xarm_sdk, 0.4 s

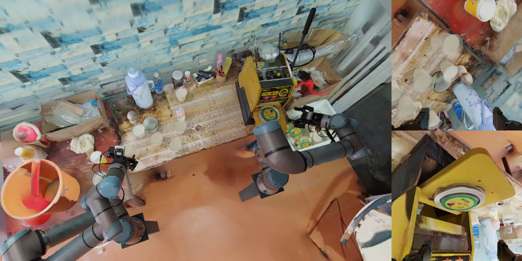R 305 -649 304, 68 55 -48, -61 79 4, 88. L 353 307 392, 70 -14 -70, 61 63 48, 88. Camera -83 74 1511, 36 -12 -93, -32 -95 0
right.set_servo_cartesian([305.3, -648.7, 303.6, 175.5, 61.0, -146.3])
right.set_gripper_position(850)
left.set_servo_cartesian([353.5, 307.5, 391.6, 145.7, 32.0, 116.1])
left.set_gripper_position(850)

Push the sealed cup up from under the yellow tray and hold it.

right.set_servo_cartesian([291.2, -674.4, 281.1, 179.6, 67.4, -136.3])
left.set_servo_cartesian([337.9, 170.1, 363.7, 130.5, 16.9, 80.2])
